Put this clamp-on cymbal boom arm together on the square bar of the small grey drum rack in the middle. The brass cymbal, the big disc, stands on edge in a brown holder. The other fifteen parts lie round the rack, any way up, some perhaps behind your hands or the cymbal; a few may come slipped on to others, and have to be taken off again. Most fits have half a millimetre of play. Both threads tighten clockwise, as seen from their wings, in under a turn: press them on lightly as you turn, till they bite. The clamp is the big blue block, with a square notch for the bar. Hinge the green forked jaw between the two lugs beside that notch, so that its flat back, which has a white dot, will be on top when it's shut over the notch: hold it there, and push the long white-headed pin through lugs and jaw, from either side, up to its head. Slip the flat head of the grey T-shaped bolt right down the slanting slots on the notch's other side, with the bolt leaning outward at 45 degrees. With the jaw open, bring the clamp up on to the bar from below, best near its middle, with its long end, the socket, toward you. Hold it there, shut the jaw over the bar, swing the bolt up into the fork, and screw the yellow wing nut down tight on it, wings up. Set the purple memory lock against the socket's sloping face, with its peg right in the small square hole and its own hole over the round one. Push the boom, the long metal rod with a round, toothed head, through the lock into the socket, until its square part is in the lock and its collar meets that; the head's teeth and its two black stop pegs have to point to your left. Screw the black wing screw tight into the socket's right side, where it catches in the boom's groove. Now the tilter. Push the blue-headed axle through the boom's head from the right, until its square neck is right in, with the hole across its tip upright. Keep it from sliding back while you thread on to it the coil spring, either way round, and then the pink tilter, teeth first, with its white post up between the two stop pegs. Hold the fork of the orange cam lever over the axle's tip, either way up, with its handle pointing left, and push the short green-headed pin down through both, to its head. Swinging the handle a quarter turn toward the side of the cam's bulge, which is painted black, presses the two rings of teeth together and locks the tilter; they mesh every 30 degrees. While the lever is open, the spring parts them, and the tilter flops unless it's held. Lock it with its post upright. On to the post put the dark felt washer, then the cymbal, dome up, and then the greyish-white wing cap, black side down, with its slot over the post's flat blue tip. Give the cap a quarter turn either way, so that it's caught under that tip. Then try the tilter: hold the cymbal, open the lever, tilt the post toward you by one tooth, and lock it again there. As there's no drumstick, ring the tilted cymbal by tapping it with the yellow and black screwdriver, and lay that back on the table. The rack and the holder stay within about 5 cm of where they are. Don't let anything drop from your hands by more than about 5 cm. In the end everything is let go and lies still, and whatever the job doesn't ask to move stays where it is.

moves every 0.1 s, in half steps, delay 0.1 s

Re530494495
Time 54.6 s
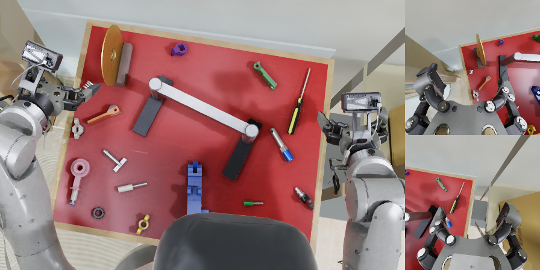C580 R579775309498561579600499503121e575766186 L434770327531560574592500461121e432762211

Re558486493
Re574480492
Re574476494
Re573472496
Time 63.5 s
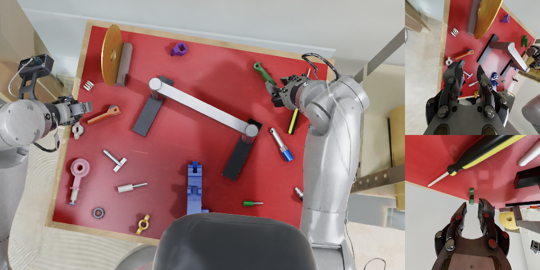C580 R545802329468587539423500437026e558760226 L439779309535588531590459515025e400748217

L509506486463492500500
L513504485463492498500e449426565
L511500487463492500500
L510498490463492500500
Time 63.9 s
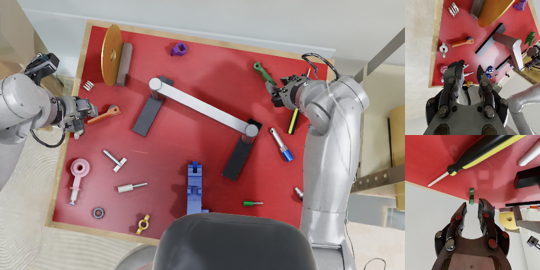C580 R545802329468587539423500437026e558760226 L442780305536593509588463532025e389735228

L517494492463490498500
L515494493463490500500
L511506485470486505500
L507516486480490504500
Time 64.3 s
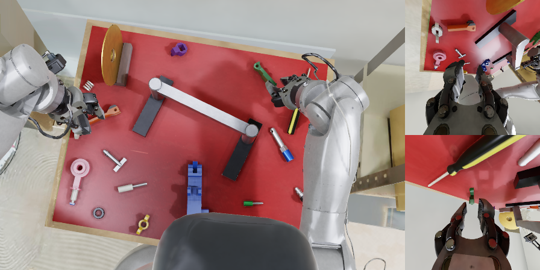C580 R545802329468587539423500437026e558760226 L446779303537592487584472547025e386723240

L507514484486486509500
L501526479497478521500e467302554
L486544472504468538500e477292552
L475562454508458545500e489318543
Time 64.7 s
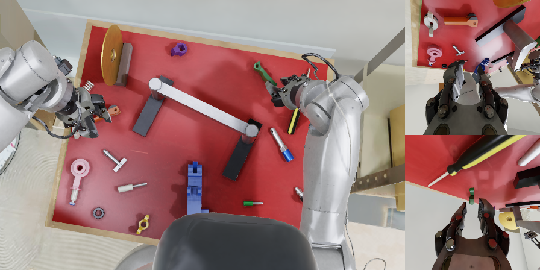C580 R545802329468587539423500437026e558760226 L451782301537591483583476551025e384713246

L450582441508446556500e496354530
L432590433505440560500e500396520
L425588429503442559500e506428517
L425580429502448555500e511450520
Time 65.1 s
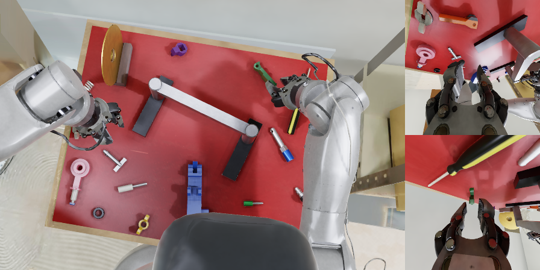C580 R545802329468587539423500437026e558760226 L454789299527596493578482561025e384698252

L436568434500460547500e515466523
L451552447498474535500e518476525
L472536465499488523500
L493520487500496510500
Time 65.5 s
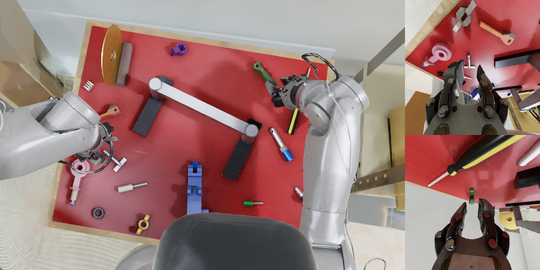C580 R545802329468587539423500437026e558760226 L446800291505600498565498576025e386693255

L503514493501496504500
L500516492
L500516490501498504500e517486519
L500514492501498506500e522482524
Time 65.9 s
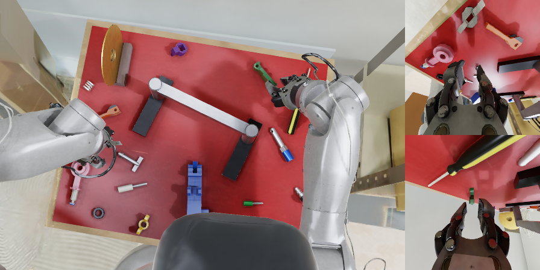C580 R545802329468587539423500436026e558760226 L446803289502600499563500578025e388693257

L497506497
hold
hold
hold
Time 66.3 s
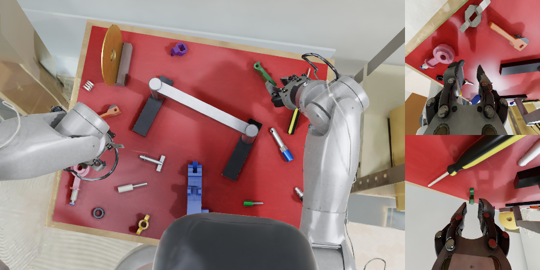C580 R545802329468587539423500436026e558760226 L445804288500600499562501578025e390691260

hold
L530496497500486500500
L560492495500472498500
L558492493498480498500
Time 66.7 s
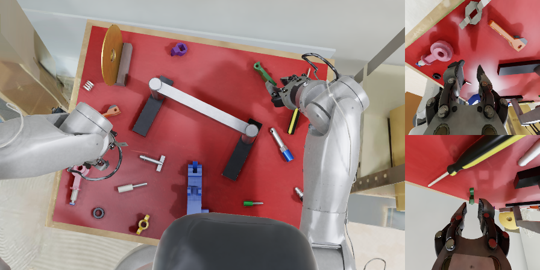C580 R545802329468587539423500436026e558760226 L449804288500600500556501583025e392691261

L550494493498484500500
L548494495500480500500
L548494493500482498500
L538496494500486500500
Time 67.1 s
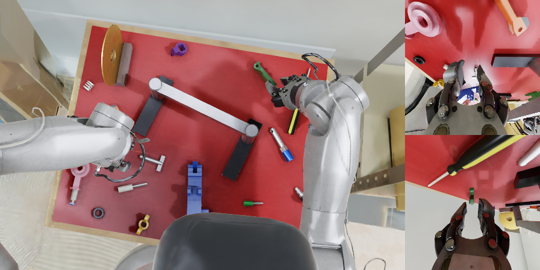C580 R545802329468587539423500436026e558760226 L459802288500600499543501590025e398692266

L529502493500490500500
L525506494500492500500
L518508496500494500500
L516506498500494500500
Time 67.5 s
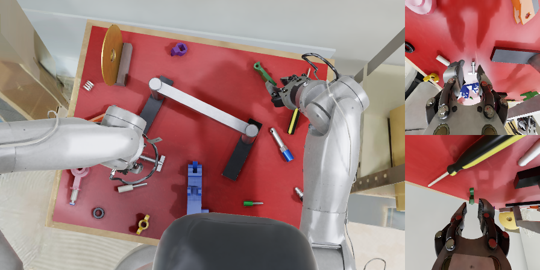C580 R545802329468587539423500436026e558760226 L465803287500600499536500593025e402693269

L514506499500494500500
L514506499500494498500
L514506497498494498500
L510504498
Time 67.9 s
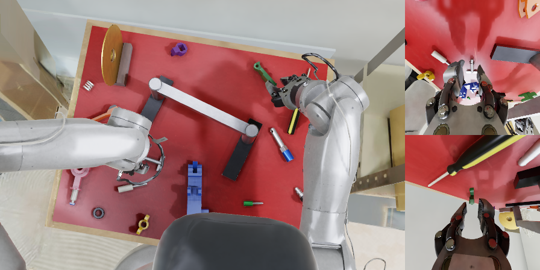C580 R545802329468587539423500436026e558760226 L467804286501600499532501595025e403695270

L506502501
hold
hold
hold
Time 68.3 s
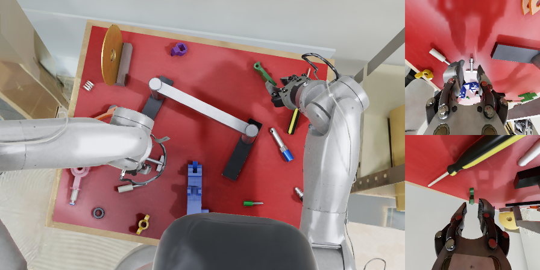C580 R545802329468587539423500436026e558760226 L468804286501600499531501595025e405695271

R499508504 L500510500
R496516509 L500520500500500502500
R497512507 L500516500
R497510507e528498506 L500514498
R498510509e534498505 L498516500
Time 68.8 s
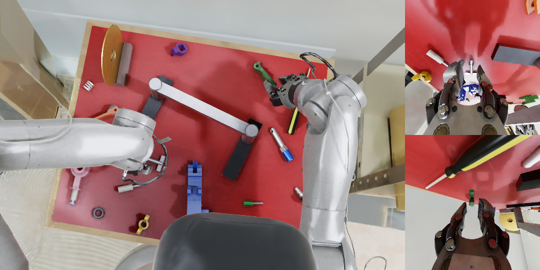C580 R544804330468586539423500437026e559759227 L469807286500600499531501595025e406697272

R501516506 L498518498500502500500
R499514504 L498518498
R497512505 L500516498
R497510505 L500516498
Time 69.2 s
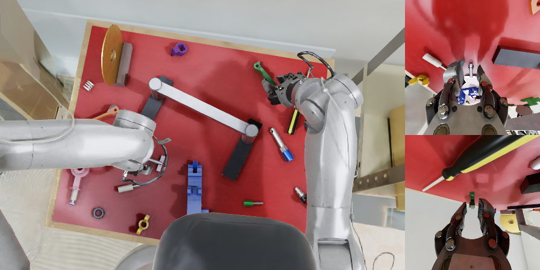C580 R543806331468587539423500436026e563759227 L468810287500600499532501595025e406698272

R497508505e518496506 L500514498
R498504502e517498504 L498508498
R504502501
hold
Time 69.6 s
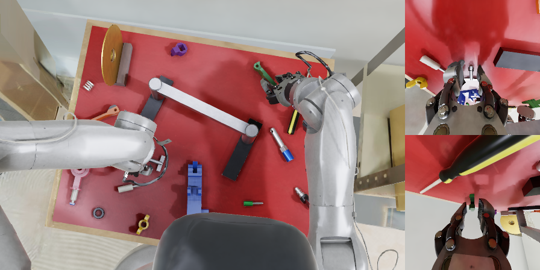C580 R543808332468587539423500437026e565759228 L468812286500600499532501595025e407699272

hold
hold
R498500500500498498474 L500500500500500500475
R498500500500498498474 L500500500500500500475
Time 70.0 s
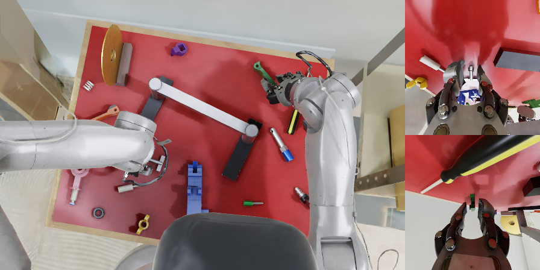C580 R543808332469587539423500436020e565759228 L468812286500600499532501595019e407699272

R500500500500500500485 L500500500500500500487
R502500500500500500489 L500500500500500500490
R502500500500500500489 L500500500500500500490
R502500500500500500489 L500500500500500500490
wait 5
R499474494500498500490 L504476501502506502490
R498448490502494500490 L509450502505510503490
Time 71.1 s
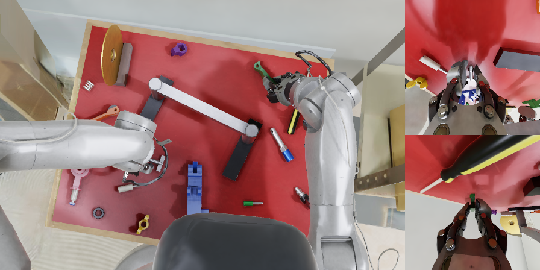C580 R543807332469587538423500436011e565759228 L468811286500600499532501595011e407699272

R490444475510480498490 L520446506512520508490
R484458456513468495490 L529454510517528511490
R488474447515464493490e564514457 L536464506517534511490
R487474452519466494490e580508455 L534466507519536512490
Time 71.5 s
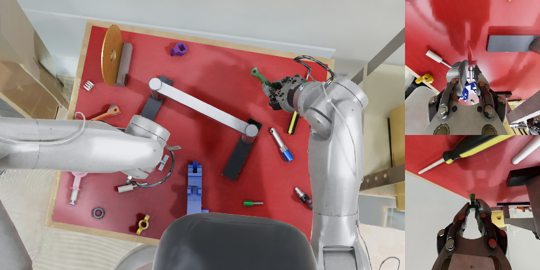C580 R540797326463585538435506424011e567761224 L472803287494599508546496589011e410694274

R498480464526472488490 L532472505519534512490
R494480473531476491490 L531476503517534513490e538498516
R489480478533478491490e567498452 L532480505517534513490e540500514
R491482479532480489490e579488458 L536482504517534513490
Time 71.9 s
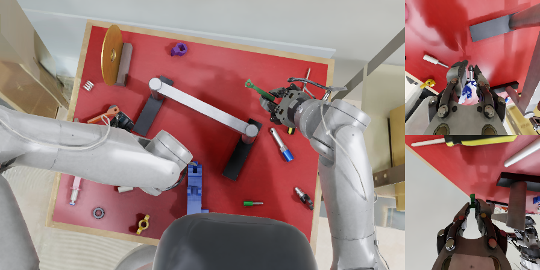C580 R538792320460578548451525417011e579762214 L478797289488596524567490574011e418692278

R500486480531478483490 L533484503517534513490
R500488482529476483490 L532486505517534513490
R497488484529476483490e571470480 L531490503518534515490
R499488486529478481490e577462487 L531492503518534515490
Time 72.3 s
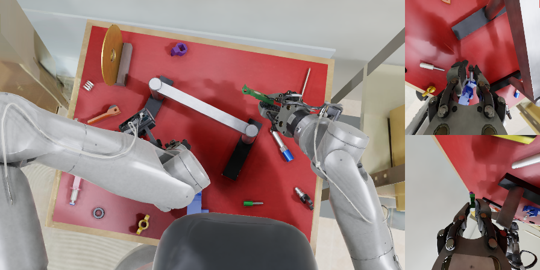C580 R537787317458570559467548419011e592759208 L484794290487591538583489555011e428692280

R505490487528476477490 L531496503517536513490
R503488487526476480490 L532498505517534513490e565482506
R501486487526478480490 L530502504518534515490e571480505
R501486487528478479490 L531502510520534514490
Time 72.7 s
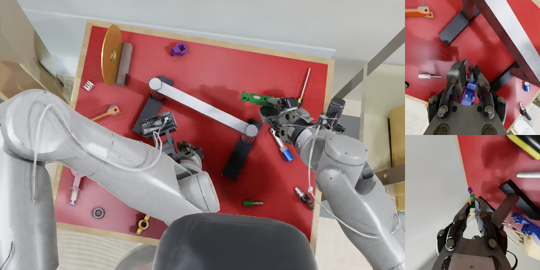C580 R537784315458563565488567427011e604753205 L491794291490585552595492532011e439691282

R499486486529478481490e547464490 L528508508518534515490
R499486486529478481490e543464490 L530512506518534515490
R498486484529478481490 L525524492515526511490e566508493
R496484482529478483490 L518532482510520508490e567514489
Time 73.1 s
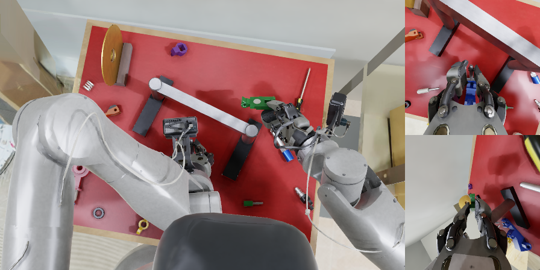C580 R537781313455554571508582443011e612747203 L497796292496577564600498508011e450691282

R493482477531478485490 L509520486506512507490
R492482475532480487490 L501508496
R492486473528482488490
R492488475523484491490 Le523482495
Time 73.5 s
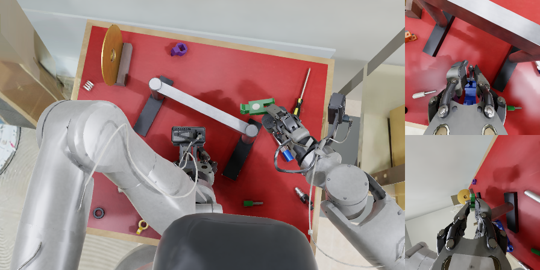C580 R536776309450541576523591466011e618741200 L498799290498574567600502501011e458692280

R491490479519486494490 Le527478494
R495496487511492495490 L501496504
R495498489507494496490
R493492489511494495490
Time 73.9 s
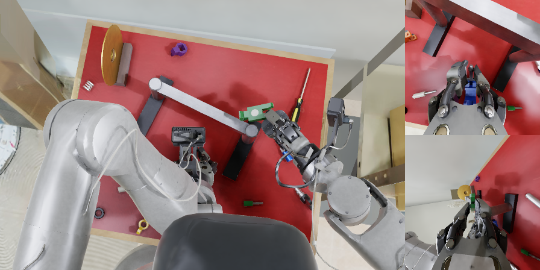C580 R535774306446534576529593479011e620738198 L498800290498574567600502501011e461690280

R493492487513492495490 Le515488495
R493494487513492495490 Le517486494
R495494487511492495490
R495498489506494499490
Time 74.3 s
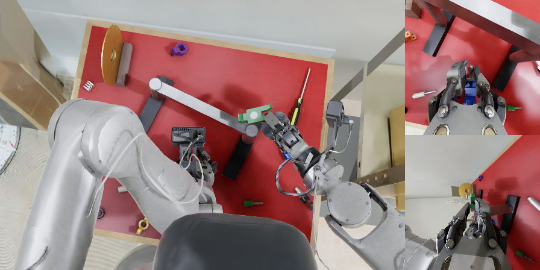C580 R534772305443529577533594489011e621737197 L498799290498574567600502501011e463689279

R497500495
R497502497
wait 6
R496492491515492495490
R491482479528484490490
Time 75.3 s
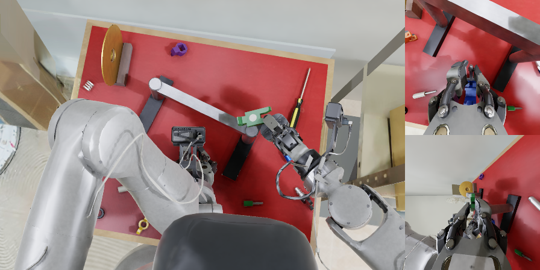C580 R533771303441526576534594494011e622736196 L498799290498574567600502501011e463688279

R490486474530480487490
R492488475529478485490
R492492475528478486490
R493494477528480486490
